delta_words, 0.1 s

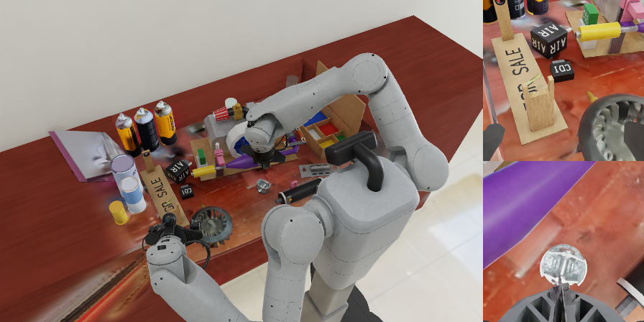R 76 1052 867, 8 98 20, 93 -1 -36, 0. L -188 983 606, -6 57 82, 99 -3 10, 82. Camera 1178, 0 76 65, 100 0 0

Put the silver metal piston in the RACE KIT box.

R left 1 down 54 near 10 ccw 1
